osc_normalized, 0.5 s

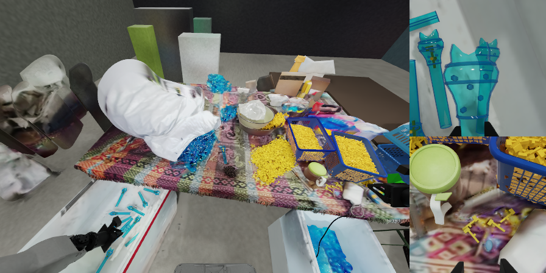R 391 -597 194, 71 0 -71, 0 -100 0, 22. L 300 517 -179, 35 -30 -88, -66 -75 0, 14. Base. Camera 161 59 715, 69 0 -72, 0 -100 0

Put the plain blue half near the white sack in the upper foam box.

[0.000, 0.000, 0.000, 0.000, 0.000, 0.000, 0.52, 0.000, 0.018, -0.130, -0.004, -0.007, -0.003, 1.00, 0.000, 0.000, 0.000]
